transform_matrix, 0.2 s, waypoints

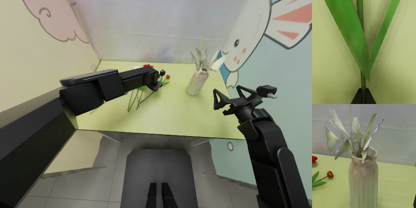R 456 -257 242, 98 18 -9, 18 -98 0, 99. L 632 37 13, 12 -9 -99, -66 -75 -1, 2. Base. Camera 217 25 550, 49 0 -87, 0 -100 0
right matrix: 0.084 0.176 0.981 0.456 0.015 -0.984 0.176 -0.257 0.996 0.000 -0.085 0.242; gripper: 0.099
left matrix: 0.742 -0.660 0.119 0.632 -0.653 -0.751 -0.092 0.037 0.150 -0.010 -0.989 0.013; gripper: 0.002
base: 0.000 0.000 0.000

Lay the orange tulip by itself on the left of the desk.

right matrix: 0.086 0.177 0.980 0.456 0.014 -0.984 0.176 -0.257 0.996 -0.001 -0.087 0.242; gripper: 0.100
left matrix: 0.744 -0.659 0.110 0.628 -0.654 -0.752 -0.084 0.036 0.138 -0.010 -0.990 0.020; gripper: 0.000
base: 0.000 0.000 -0.001
